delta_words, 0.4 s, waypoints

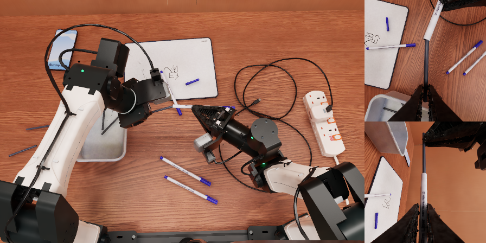R 36 732 308, -82 6 57, -2 -100 7, 8. L -88 723 301, 42 90 12, 28 -1 -96, 4. Camera 905, 0 93 35, 100 0 0

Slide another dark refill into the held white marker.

R left 1 up 1 tipright 1 close 7 L up 1 away 4 cw 4 close 4
